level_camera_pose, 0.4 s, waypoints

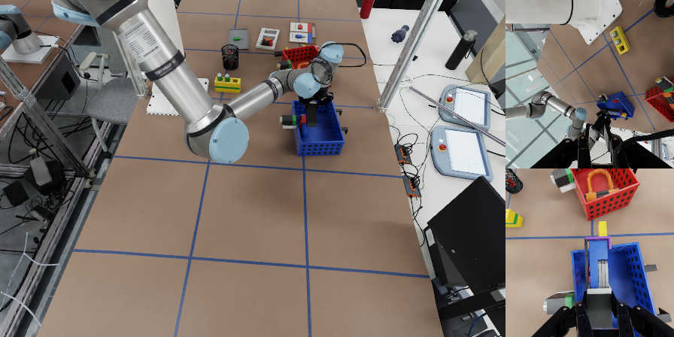R 253 868 926, -3 98 21, 100 4 -6, 43. L 13 555 1222, 15 68 -71, 59 52 62, 30. Camera 1014, 1 82 58, 100 -1 0
R563717482497598521600504494043 L503639556515568429559552562030

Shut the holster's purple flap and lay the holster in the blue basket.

R575724472499600498600501499003 L503639555515568428559552562030
